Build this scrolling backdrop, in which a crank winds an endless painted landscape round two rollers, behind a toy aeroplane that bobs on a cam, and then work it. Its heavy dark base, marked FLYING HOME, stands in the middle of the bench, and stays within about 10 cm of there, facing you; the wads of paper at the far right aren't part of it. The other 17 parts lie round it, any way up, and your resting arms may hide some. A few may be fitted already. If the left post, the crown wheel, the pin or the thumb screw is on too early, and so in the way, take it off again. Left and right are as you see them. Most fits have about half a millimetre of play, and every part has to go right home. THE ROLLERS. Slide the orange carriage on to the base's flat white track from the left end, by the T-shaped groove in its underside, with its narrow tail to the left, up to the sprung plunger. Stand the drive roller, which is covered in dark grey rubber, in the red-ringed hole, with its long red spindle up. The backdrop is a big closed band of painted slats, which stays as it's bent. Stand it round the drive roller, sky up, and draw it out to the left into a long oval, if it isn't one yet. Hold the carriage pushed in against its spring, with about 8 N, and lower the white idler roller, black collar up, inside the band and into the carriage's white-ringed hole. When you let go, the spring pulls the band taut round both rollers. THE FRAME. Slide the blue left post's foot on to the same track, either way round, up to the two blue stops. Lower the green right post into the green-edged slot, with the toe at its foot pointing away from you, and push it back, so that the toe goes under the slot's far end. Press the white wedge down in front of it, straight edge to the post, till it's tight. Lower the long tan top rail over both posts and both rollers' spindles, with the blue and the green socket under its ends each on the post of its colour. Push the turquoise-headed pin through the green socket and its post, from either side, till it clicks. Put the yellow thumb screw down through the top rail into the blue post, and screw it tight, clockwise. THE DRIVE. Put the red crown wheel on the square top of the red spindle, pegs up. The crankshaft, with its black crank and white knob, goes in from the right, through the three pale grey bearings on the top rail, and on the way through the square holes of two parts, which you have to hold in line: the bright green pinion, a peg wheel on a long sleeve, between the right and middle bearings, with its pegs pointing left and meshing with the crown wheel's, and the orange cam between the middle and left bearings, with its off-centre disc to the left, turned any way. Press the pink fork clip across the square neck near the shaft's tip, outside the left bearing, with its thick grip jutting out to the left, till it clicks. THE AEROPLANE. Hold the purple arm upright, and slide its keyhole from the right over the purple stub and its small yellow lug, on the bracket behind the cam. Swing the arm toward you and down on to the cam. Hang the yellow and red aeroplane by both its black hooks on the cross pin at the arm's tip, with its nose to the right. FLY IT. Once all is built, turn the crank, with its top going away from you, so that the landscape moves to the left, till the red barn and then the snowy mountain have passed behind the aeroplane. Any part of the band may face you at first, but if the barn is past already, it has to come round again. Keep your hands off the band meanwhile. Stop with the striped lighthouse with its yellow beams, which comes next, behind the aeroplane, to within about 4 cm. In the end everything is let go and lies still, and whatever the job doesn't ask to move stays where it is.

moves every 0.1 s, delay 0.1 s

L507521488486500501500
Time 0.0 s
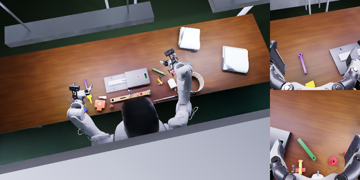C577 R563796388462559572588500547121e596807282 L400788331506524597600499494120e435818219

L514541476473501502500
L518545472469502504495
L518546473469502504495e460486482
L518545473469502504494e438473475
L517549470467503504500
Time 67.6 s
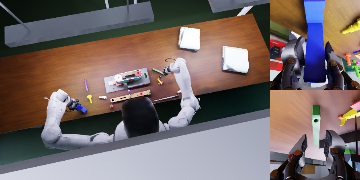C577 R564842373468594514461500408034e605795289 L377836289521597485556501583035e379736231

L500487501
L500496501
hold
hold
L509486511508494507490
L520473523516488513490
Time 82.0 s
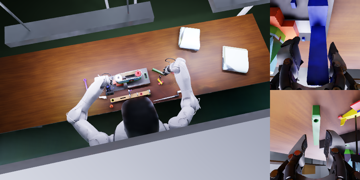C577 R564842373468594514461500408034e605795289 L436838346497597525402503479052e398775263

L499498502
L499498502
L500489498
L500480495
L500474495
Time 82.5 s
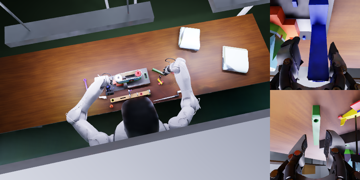C577 R564842373468594514461500408034e605795289 L437836346498597525402503479052e397774263

L499474495
L499474495
L499474495
L496466495503512502486
L492458496507523504486
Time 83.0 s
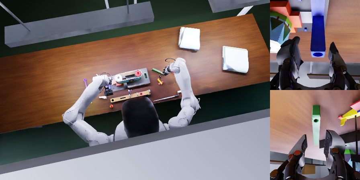C577 R564842373468594514461500408034e605795289 L437823342498597526402502483050e394768261

L489467498509526505486
L490479499510528506493
L490488498509529506491
L490492498509529506494
L489495498509528506491
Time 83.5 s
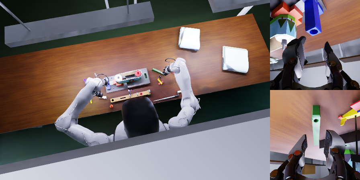C577 R564842373468594514461500408034e605795289 L433810342506591541407490535031e386763251

L489497498508528506493
L489498499508528506493
L489500500509528506500
L488503500509528506492
L488505499508528506494
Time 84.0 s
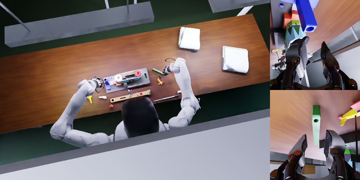C577 R564842373468594514461500408034e605795289 L430808342523584549442471577019e381760240

L489507499508528506493
L489507500508528506500
L489508501508528506494
L490509502509528505500
L493512501508528505495
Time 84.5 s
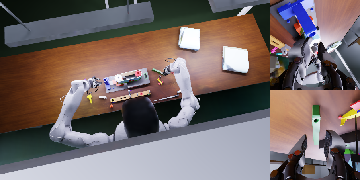C577 R564842373468594514461500408034e605795289 L426810342540580545494453588008e380760237

L493515500508531507500
L493519500509534508495e503490518
L493522499510537508500e505490523
L492528497509537509500
L493530499508534509500
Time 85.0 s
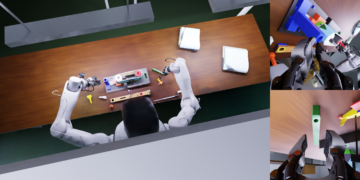C577 R564842373468594514461500408034e605795289 L425816343553577536537441571000e381758242

L498535502508530508500
L502539504508529507500
L507550503506524505500
L510558504505519504500
L511552501501511503500
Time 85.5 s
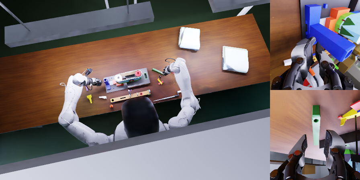C577 R564842373468594514461500408034e605795289 L426837345557580517577440523000e390763259

L510540501499504502500e519523513
L508521502e510515505
L510507501
L509500503
L510500503
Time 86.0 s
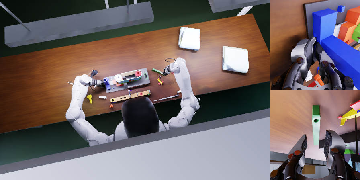C577 R564842373468594514461500408034e605795289 L430851345556582512580442518000e397771264

L510500502
L511499502
L510500502
L508500502
L506500502
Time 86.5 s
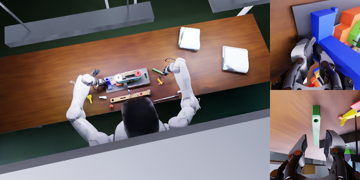C577 R564842373468594514461500408034e605795289 L435851346556582512580442518000e398771265

L505500502
L505500502
L505500501
L505500501
L505500501
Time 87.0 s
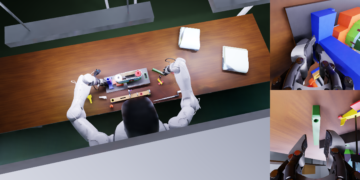C577 R564842373468594514461500408034e605795289 L437851347556582512580442518000e398771266

L504500501
L504499501
L504499501
L504499501
L504500501
L504500501
L503499501
L503499501
L503500501
L503500501
L503499500
L503499500
L503499500
R495515502 L503499500
R491528503501500501500 L503499500
R490523499e502499499 L503499500
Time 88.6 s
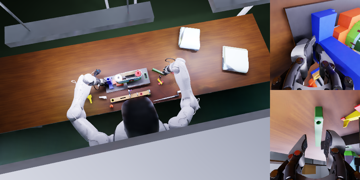C577 R564845374469594516460502408034e604795289 L437851347556582513580443518000e398771266

R492519499e505493502 L503499500
R498518503 L503499500
R498513501 L503499500
R496505499499500500472 L503499500
R498501500500500500472e504494502 L503499500
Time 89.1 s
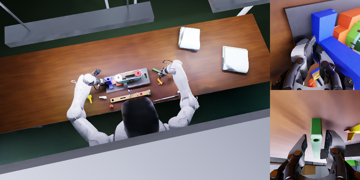C577 R560853374468593515460501408028e604795289 L437851347556582513580443518000e398771266

R499501500500500500484e505494501 L503499500
R502501499500500499490 L503499500
R501500499500500500490 L503499500
R500500500500500500490 L503499500
R500492500 L503499500
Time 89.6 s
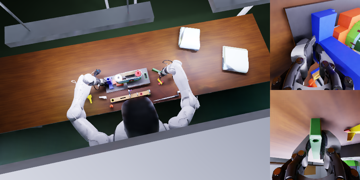C577 R560853374468593515460501408017e605794290 L437851347556582513580443518000e398771266

R499483500 L503499500
R500477502 L503499500
R501476502e514480505 L503499500
R501485502e513482504 L503499500
R505495502 L503499500
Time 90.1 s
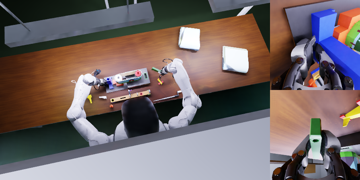C577 R559846374467593514460500408017e607790291 L437851347556582513580443518000e398771266

L503499500
L503499500
L503499500
L503499500
L503499500
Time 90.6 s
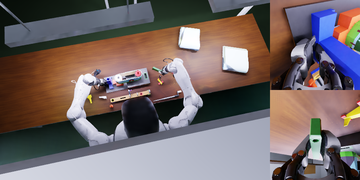C577 R560845374468594515460501408017e608788292 L437851347556582513580443518000e398771265

L503499500
L503499500
L503499500
L503499500
L503499500
L503499500
R497488509506489494490 L492491498
R494476517511479487490 L481482495
R488468521514476485490 L477482489506511502514
R486469520515476486490e496478516 L479487483511522504511
R485474515515477485490e503474513 L484494480512525505516
R489477511515478482490 L485497480512525506509
